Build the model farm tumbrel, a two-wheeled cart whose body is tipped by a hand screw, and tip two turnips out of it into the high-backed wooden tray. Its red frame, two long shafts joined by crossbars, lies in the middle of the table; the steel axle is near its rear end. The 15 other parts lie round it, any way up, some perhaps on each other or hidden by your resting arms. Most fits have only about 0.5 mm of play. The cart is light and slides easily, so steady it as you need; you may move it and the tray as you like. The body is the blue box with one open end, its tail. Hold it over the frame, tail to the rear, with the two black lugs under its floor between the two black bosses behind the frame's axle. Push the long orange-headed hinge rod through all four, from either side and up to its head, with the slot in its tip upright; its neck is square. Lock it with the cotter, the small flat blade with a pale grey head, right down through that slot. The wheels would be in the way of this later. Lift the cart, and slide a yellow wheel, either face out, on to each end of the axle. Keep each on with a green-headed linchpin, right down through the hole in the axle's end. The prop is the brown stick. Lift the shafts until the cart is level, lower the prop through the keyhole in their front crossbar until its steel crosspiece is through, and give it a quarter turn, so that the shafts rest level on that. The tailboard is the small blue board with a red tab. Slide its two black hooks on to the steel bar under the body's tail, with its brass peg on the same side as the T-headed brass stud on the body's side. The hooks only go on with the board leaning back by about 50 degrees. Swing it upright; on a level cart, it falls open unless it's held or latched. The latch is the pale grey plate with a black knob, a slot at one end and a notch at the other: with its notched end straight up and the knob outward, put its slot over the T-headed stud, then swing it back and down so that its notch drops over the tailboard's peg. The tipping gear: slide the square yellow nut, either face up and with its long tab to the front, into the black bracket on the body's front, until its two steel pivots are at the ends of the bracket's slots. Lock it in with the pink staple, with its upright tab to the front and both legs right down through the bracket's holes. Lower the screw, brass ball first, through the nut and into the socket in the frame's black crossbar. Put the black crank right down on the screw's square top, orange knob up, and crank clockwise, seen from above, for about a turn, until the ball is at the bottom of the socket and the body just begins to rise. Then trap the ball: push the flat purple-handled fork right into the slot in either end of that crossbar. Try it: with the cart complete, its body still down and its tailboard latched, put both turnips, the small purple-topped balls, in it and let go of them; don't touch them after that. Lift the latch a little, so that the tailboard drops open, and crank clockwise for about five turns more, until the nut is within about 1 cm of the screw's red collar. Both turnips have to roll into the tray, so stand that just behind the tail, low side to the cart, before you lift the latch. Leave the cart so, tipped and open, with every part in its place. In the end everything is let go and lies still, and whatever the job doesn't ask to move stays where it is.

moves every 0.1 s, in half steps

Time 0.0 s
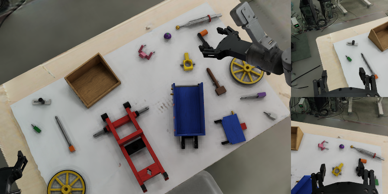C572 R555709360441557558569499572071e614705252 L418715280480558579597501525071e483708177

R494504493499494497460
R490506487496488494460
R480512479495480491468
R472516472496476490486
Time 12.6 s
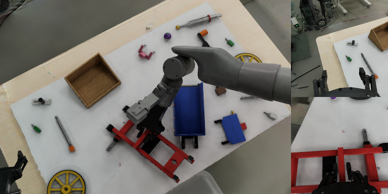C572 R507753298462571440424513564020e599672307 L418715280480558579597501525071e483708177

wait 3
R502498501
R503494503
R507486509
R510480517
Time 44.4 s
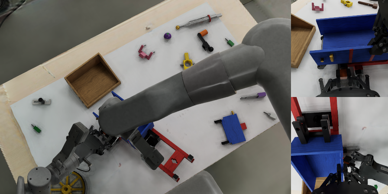C572 R489741300492599508436501423005e564640311 L479758305560549563577488437014e457697192

L509500504
L506500502
L504500500
L506500500
L506500500
L504500500
L504500500
L504500500
R500500500500500500514 L504500500498502499514
R500500500500500500507 L506500500498502499508
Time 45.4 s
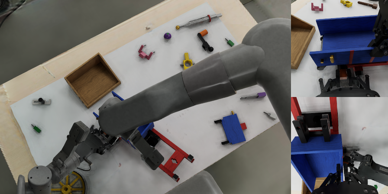C572 R489741300492599508436501423010e564640311 L479758305560549563576488436019e457697192

L504500501500500500505
hold
hold
hold
R501494503 L500500496
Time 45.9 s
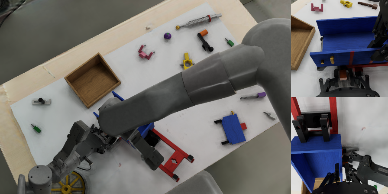C572 R489741299492599508436501423012e564640311 L479758306560549563576488436022e457697192

R502490501 L497496492
R502480501 L489492485
R501472503 L482488480
R499460504 L475484475
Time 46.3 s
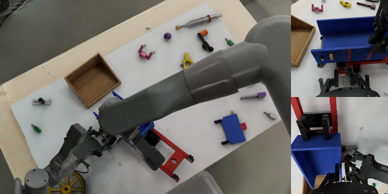C572 R490737299492599507436501423012e565638312 L477755303560549563576488436022e456696189

R501454503 L472480472
R510468506502506505513 L481490482
R522484509503510510513 L494498493
R545490511501514513509
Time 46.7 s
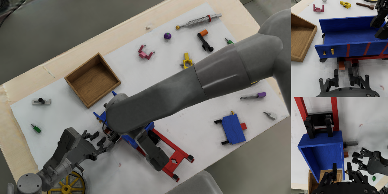C572 R493732299487599509432498426023e572634314 L474753300560549563576488436022e454695187

R559490513501516520500
R569494515501518520500
R575496512499518519500
R565498511500514517500
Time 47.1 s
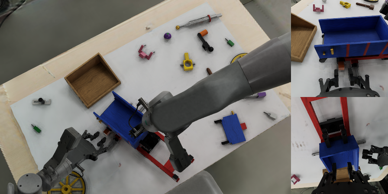C572 R506731302474596512425488435024e593634317 L475753300560549563576488436022e454695187

R565500509499514514500
R570500508498514516500
R569502510498514516500
R570504508496514516500
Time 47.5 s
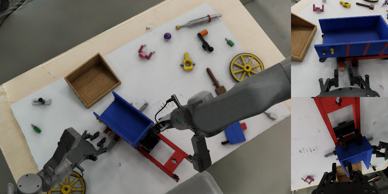C572 R519731304464592514422478442024e613635314 L475753300560549563576488436022e454695186

R572504509496514516500
R571506511497514514500
R570506508497516514500e602516444
R572508507494516515500e603516431
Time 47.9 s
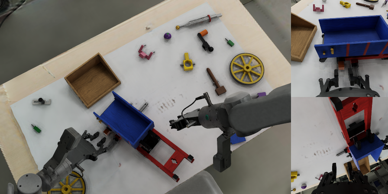C572 R532731306454588516420467450024e634637304 L474753300560549563576488436022e454695186

R571508507495514513500
R572508509496514511500
R572508507495516513500
R570510508495516513500
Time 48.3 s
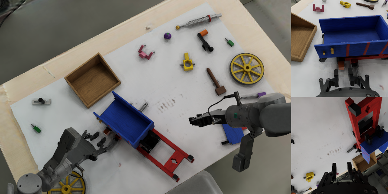C572 R546732308447583518419458459024e650637289 L474753300560549563576488436022e454695186

R569512506493514512500
R570510508494514510500
R545508507476542512500
R516504504455568516500
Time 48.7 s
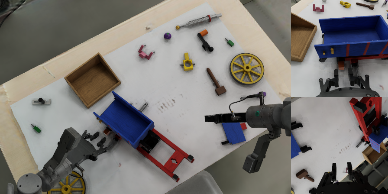C572 R556734309443580519418445486024e658636276 L474753300560549563576488436022e454695186

R502502501450570517500
R503500503451570515500
R502500505451570515500
R502500505452572518500
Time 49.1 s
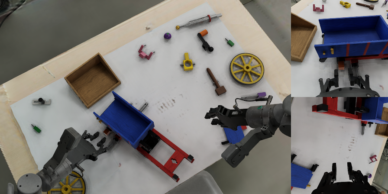C572 R556734309443580518436443551024e658636276 L474753300560549563576488436022e454695186

R500500504452572518500
R502500501451570515500e499492504
R501498503451570515500e498492506
R503502497450570517500
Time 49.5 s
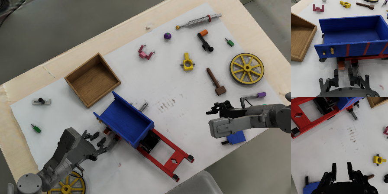C572 R556734309443580519483466592024e658635275 L474753300560549563576488436022e454695186

R530506501470544516500
R560510507489518513500
R578516509492514510500
R578516509494516510500
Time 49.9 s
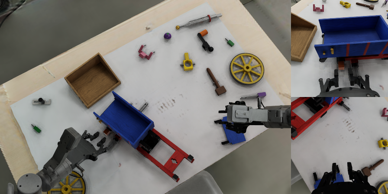C572 R566735310438575520502476597024e662633267 L474753300560549563576488436022e454695186

R572514509494516510500
R572516507494514510500e505476476
R574516508494516510500e501474487
R574520504493514508500
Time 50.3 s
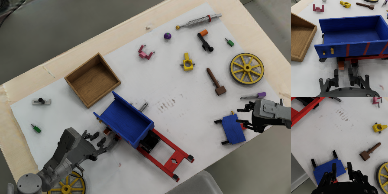C572 R580737312433570523514481597024e663629261 L474753300560549563576488436022e454695186

R571520505494514509500
R573522505494516510500
R569522504494516509500
R569524504494516509500e492490527
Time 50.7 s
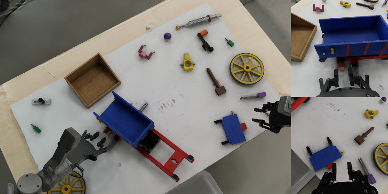C572 R593741313430565529526486596024e663628261 L474753300560549563576488436022e454695186

R571524505491516512500e487494542
R568530497490512509500
R561530498492512510500
R549528500494512510500
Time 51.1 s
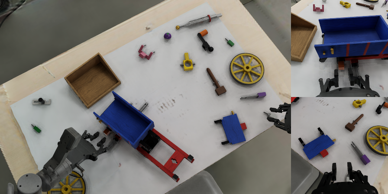C572 R606745314427560533537494593024e661629269 L474753300560549563576488436022e454695186

R541526499494510509500e481518553
R533522498493508506500e481516548
R524520493495504502500
R520516497497502503500
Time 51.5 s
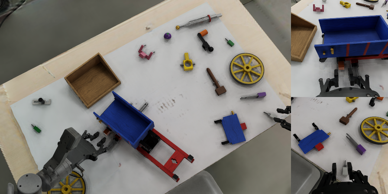C572 R612748315426557536542498591024e658633277 L474753300560549563576488436022e454695186

R515514500496504505500
R512514498496502505500
R512512498497502503500
R512510498497502501500
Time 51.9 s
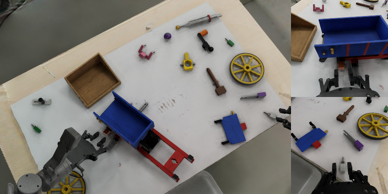C572 R614750315425555536545502589024e656636281 L474753300560549563576488436022e454695186

R510510497499502504500
R509510499499502504500
R506510496
R503504499
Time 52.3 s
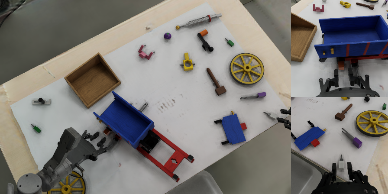C572 R615752315425554537546503589024e655638282 L474753300560549563576488436022e454695186

hold
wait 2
R501500498496508494500
R503502499492516488500
R495502507496512494500
